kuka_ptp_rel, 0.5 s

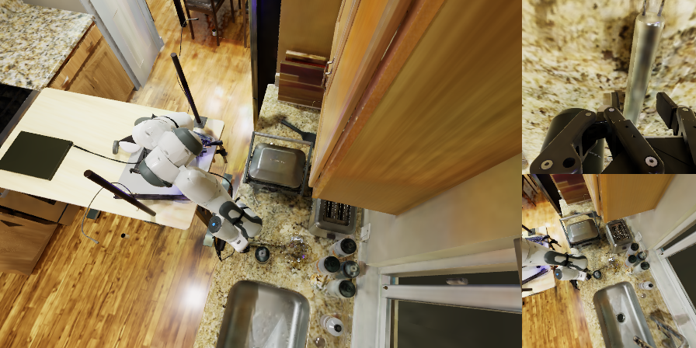R joints -57 40 24 -124 82 178 -130, 451 -322 21, 41 3 -91, -13 99 -3, 42. Camera 542 -507 1355, -9 39 -92, 98 22 0

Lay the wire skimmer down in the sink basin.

PTP_REL {A1 -0.26, A2 0.11, A3 0.26, A4 0.03, A5 -0.09, A6 0.14, A7 0.04}
GRIP(0.2)
